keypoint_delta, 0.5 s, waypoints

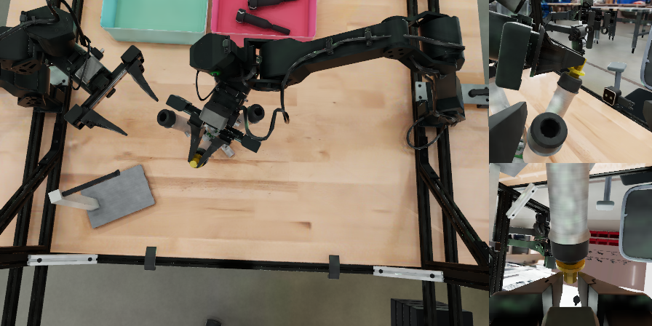R -85 676 142, -47 31 -82, 88 11 -47, 12. L -194 667 225, 77 14 -62, -63 0 -78, 79. Camera 884, 0 98 20, 100 0 0

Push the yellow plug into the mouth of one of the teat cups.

R501509504512501494491498506 L500500500497500497503500504
